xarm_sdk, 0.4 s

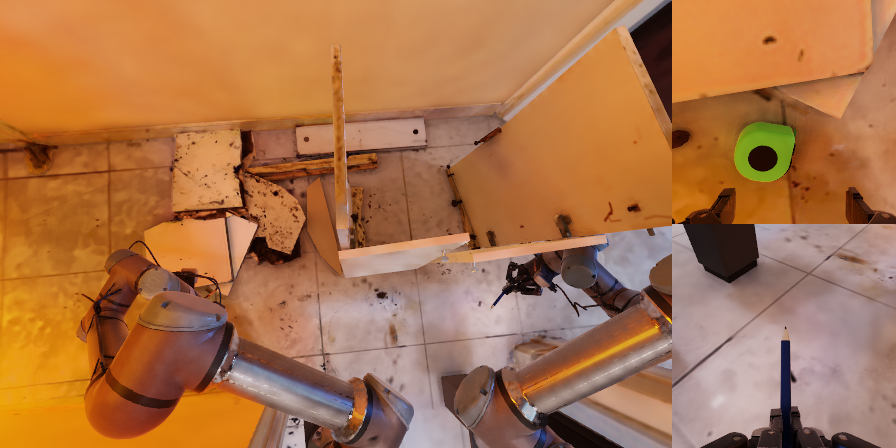R 310 -392 73, -43 43 -79, 77 63 -8, 8. L 325 566 107, -32 -4 -95, -10 -99 7, 87. Camera 406 214 1241, 14 -6 -99, -9 -99 5
right.set_servo_cartesian([309.7, -391.8, 72.9, -174.5, -37.2, 126.2])
right.set_gripper_position(78)
left.set_servo_cartesian([325.1, 566.0, 107.5, 175.6, 18.0, -7.4])
left.set_gripper_position(845)

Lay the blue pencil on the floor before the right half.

right.set_servo_cartesian([323.4, -401.9, 57.7, -178.4, -28.6, 126.3])
right.set_gripper_position(0)
left.set_servo_cartesian([323.5, 582.2, 85.7, 179.1, 16.2, -8.9])
left.set_gripper_position(850)
